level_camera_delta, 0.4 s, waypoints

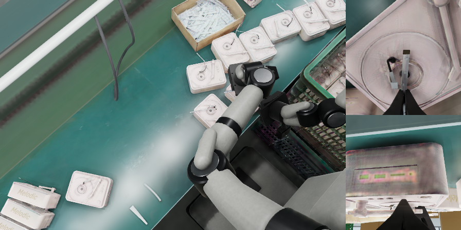R 266 937 325, -41 73 55, -80 -1 -60, 0. L 205 938 371, 1 100 -1, 17 -1 -99, 2. Camera 992, -1 96 29, 100 1 0

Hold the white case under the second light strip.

R502503497498500498500 L499488501501499500523
